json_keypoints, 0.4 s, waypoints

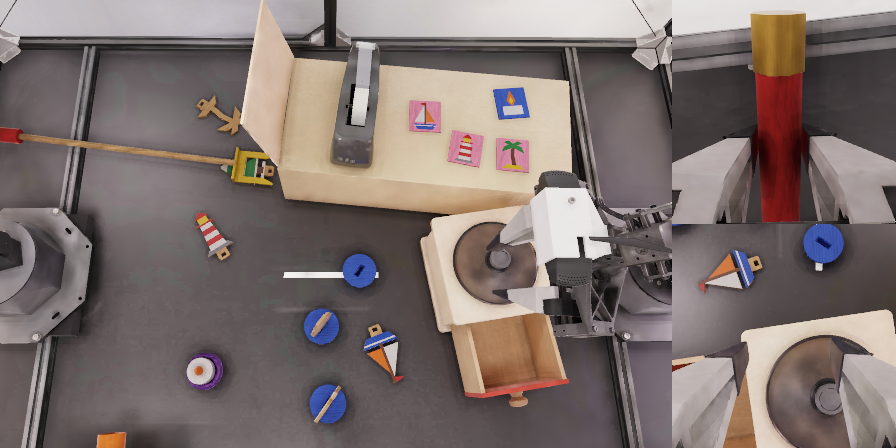R -40 -191 252, 0 57 -82, 100 1 1, 44. L 226 549 49, 0 12 -99, 100 -10 -1, 22. Camera -161 4 795, 30 -1 -95, 0 -100 1
{"right": {"points": [-40.2, -258.8, 350.6, -72.3, -191.0, 251.5, -7.9, -190.6, 251.9]}, "left": {"points": [225.7, 533.9, 168.0, 246.7, 546.6, 48.7, 205.0, 550.6, 49.1]}}

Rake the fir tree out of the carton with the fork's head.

{"right": {"points": [-40.4, -259.0, 350.5, -72.5, -191.1, 251.6, -8.3, -190.5, 252.0]}, "left": {"points": [226.2, 547.6, 183.7, 236.5, 562.2, 64.7, 216.6, 564.3, 64.9]}}
